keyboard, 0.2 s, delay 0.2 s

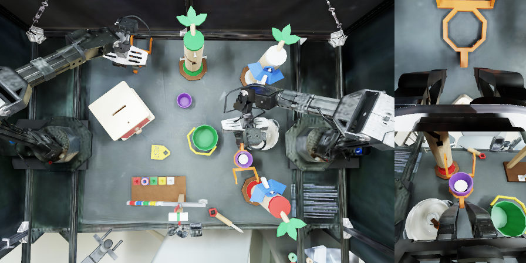R 184 775 -6, 4 66 -75, -100 -2 -6, 11. L -219 797 285, -1 100 5, 98 1 -20, 36. Camera 852, 3 100 6, 100 -3 0

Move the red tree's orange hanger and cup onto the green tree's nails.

R> a26 r6 w9 i1 e17 j1 x11
